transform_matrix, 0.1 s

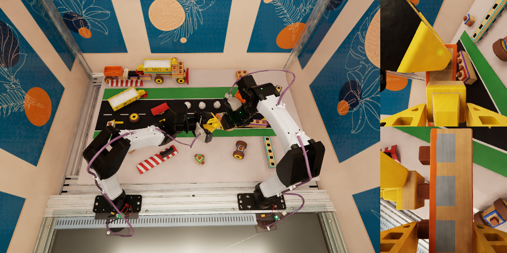R 268 -166 191, 2 39 -92, 37 -86 -35, 42. L 288 -108 181, 17 -96 -24, -45 14 -88, 31. Camera -166 -1 943, 50 -1 -87, -1 -100 0
right matrix: 0.931 0.365 0.024 0.268 0.328 -0.861 0.388 -0.166 0.162 -0.354 -0.921 0.191; gripper: 0.042
left matrix: -0.875 -0.452 0.171 0.288 -0.258 0.138 -0.956 -0.108 0.409 -0.881 -0.237 0.181; gripper: 0.031

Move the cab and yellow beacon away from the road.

right matrix: 0.929 0.370 0.018 0.267 0.332 -0.854 0.400 -0.165 0.163 -0.366 -0.916 0.192; gripper: 0.000
left matrix: -0.877 -0.446 0.175 0.289 -0.258 0.131 -0.957 -0.110 0.404 -0.885 -0.230 0.185; gripper: 0.000
